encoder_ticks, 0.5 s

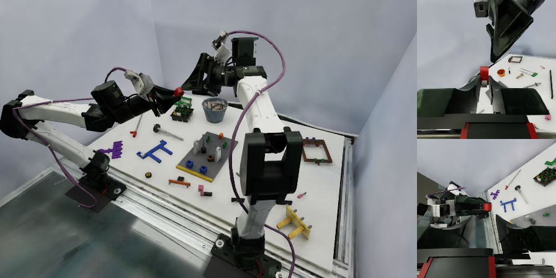R joints 31 84 92 -28 -55 20, 242 9 386, 4 98 -19, 79 -15 -59, 54. L joints -62 49 36 29 -24 31, 229 65 352, 78 -58 26, -46 -80 -39, 20. Camera -290 -340 692, 68 37 -63, 47 -88 -1
2396,3003,3093,1733,1421,2281,54,1345,2601,2455,2380,1778,2403,20

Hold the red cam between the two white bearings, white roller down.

2395,3000,3087,1722,1424,2280,55,1344,2602,2458,2390,1785,2405,0
